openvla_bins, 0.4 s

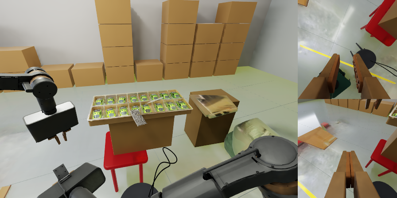R -269 248 442, -68 13 72, 64 -37 67, 0. L -342 160 556, -11 80 59, 70 -35 62, 16. Base. Camera 518, 0 -87 -49

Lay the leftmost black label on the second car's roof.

128 128 128 128 128 128 0 128 128 128 128 128 128 57 137 141 123
